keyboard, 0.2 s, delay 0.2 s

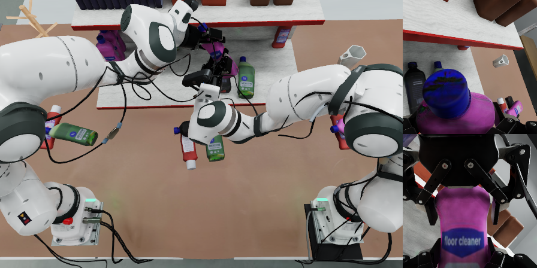R 64 723 604, 23 -10 97, 69 -68 -24, 64. L 50 701 628, 72 62 31, 69 -68 -26, 88. Camera 1044, 0 93 36, 100 0 0

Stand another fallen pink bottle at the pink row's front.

R> x40
